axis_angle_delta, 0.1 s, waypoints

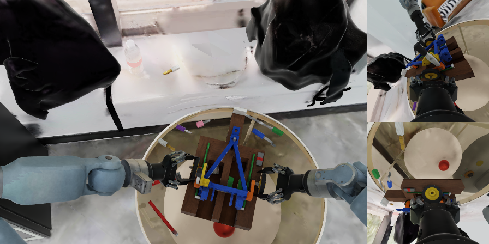R 469 -83 135, -10 67 -73, -99 -15 -1, 72. L 439 109 140, 52 -64 -57, -79 -11 -60, 72. Camera 129 17 1232, 37 15 -92, 39 -92 0

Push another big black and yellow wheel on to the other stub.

right position: -0.4 1.1 0.2; rotation: 0.57 -0.81 0.09 1.7; gripper: 6.6
left position: -0.2 -0.3 0.0; rotation: -0.37 0.18 -0.91 0.3; gripper: 6.7
